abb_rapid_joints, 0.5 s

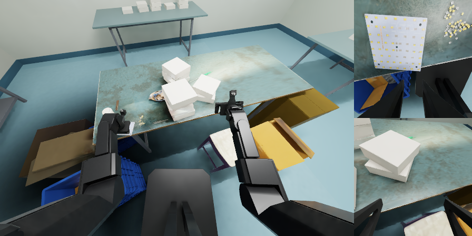R joints -6 8 0 -85 0 0 34, 612 -272 159, 85 -10 -52, -3 -99 13, 99. L joints 8 -9 17 76 4 -17 -86, 470 341 53, 1 1 -100, 2 -100 -1, 29. Torso joints 0. Base. Camera 217 23 672, 50 0 -87, 0 -100 0
T_ROB_R: MoveAbsJ [-6.3,7.9,-0.4,-85.4,-0.1,-0.4,33.8], vmax, fine, tool0;
T_ROB_R: g_MoveTo 99.0;
T_ROB_L: MoveAbsJ [8.4,-8.9,16.9,76.1,4.4,-17.0,-85.7], vmax, fine, tool0;
T_ROB_L: g_MoveTo 28.7;
Set_torso [0.0];
Set_base [0.0,0.0,0.0];

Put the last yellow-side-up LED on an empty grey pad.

T_ROB_L: MoveAbsJ [8.4,-8.9,17.0,76.7,4.4,-17.0,-85.7], vmax, fine, tool0;
T_ROB_L: g_MoveTo 30.2;
Set_base [-0.1,0.0,0.0];
